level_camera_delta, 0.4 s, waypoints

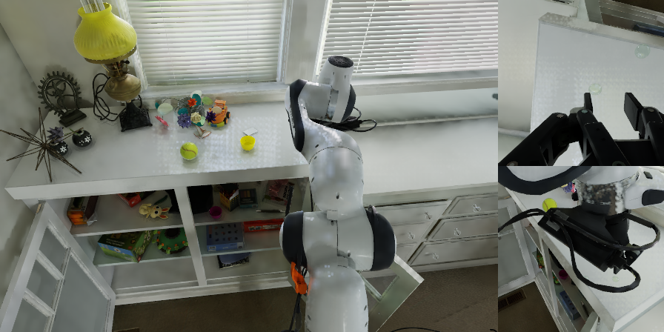R 234 718 851, -4 98 21, -95 3 -31, 37. Camera 793, 0 71 71, 100 -1 0

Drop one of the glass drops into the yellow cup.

R505497513500498501499
